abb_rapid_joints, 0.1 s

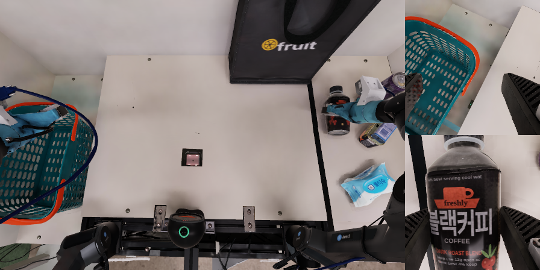R joints -30 108 -70 17 40 -32, 389 -453 184, 36 1 -93, -11 -99 -5, 66. L joints 17 66 -57 8 48 -12, 295 411 354, 55 28 -79, 45 -89 0, 89. Camera 118 -10 844, 28 2 -96, 1 -100 -1
T_ROB_R: MoveAbsJ [-30.3,108.2,-70.3,16.8,39.7,-32.3], vmax, fine, tool0;
T_ROB_R: g_MoveTo 65.8;
T_ROB_L: MoveAbsJ [16.9,66.1,-56.6,7.6,47.5,-11.9], vmax, fine, tool0;
T_ROB_L: g_MoveTo 88.6;

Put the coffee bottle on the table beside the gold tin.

T_ROB_R: MoveAbsJ [-30.6,109.4,-70.1,17.2,38.9,-32.5], vmax, fine, tool0;
T_ROB_R: g_MoveTo 89.6;
T_ROB_L: g_MoveTo 89.3;
